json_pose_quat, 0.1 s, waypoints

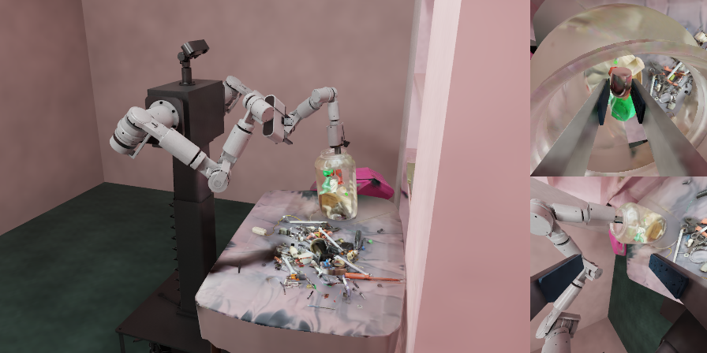R 415 68 446, 20 83 -52, 15 -55 -82, 85. L 572 331 245, 18 -13 -98, -2 -99 12, 25. Camera 950 -1676 919, -32 88 -34, 94 34 0
{"right": {"position": [0.415, 0.068, 0.446], "rotation": [0.472, -0.873, -0.018, -0.126], "gripper": 0.085}, "left": {"position": [0.572, 0.331, 0.245], "rotation": [0.062, 0.994, -0.006, 0.090], "gripper": 0.025}}

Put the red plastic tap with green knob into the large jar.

{"right": {"position": [0.414, 0.068, 0.447], "rotation": [0.473, -0.871, -0.021, -0.133], "gripper": 0.086}, "left": {"position": [0.572, 0.331, 0.244], "rotation": [0.060, 0.994, -0.007, 0.092], "gripper": 0.021}}
